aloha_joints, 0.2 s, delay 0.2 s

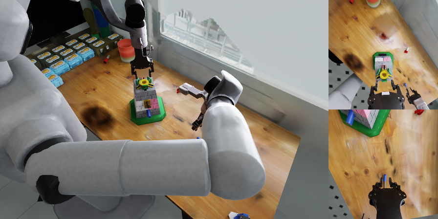R joints 107 50 -128 -86 41 28 55, 456 -268 93, 3 16 -99, 99 -13 1, 25. L joints -131 7 128 -84 126 -20 70, 406 14 253, 0 1 -100, 83 -56 0, 51. Camera 49 -447 735, 45 43 -78, 69 -73 0
[-2.291, 0.126, 2.226, -1.468, 2.205, -0.348, 1.230, 0.73, 1.872, 0.866, -2.243, -1.494, 0.716, 0.486, 0.962, 0.35]

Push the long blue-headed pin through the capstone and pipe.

[-2.304, 0.119, 2.243, -1.468, 2.183, -0.337, 1.221, 0.74, 1.843, 0.848, -2.243, -1.471, 0.661, 0.516, 0.979, 0.37]
